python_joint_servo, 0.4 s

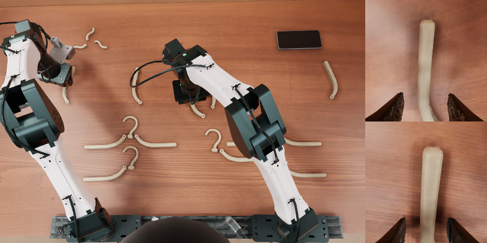R joints 34 141 113 -63 1 25, 390 10 13, 0 -1 -100, 15 -99 1, 38. L joints 21 140 115 -62 3 38, 454 422 29, 7 -3 -100, -28 -96 1, 39. Camera 13 11 930, 31 3 -95, 0 -100 -3
right.servo_j([0.602, 2.459, 1.978, -1.092, 0.014, 0.440])
right.gripper.move(0.038)
left.servo_j([0.365, 2.437, 2.010, -1.082, 0.048, 0.662])
left.gripper.move(0.039)

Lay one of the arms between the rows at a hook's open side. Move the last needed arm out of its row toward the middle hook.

right.gripper.move(0.039)
left.servo_j([0.365, 2.450, 1.977, -1.032, 0.052, 0.663])
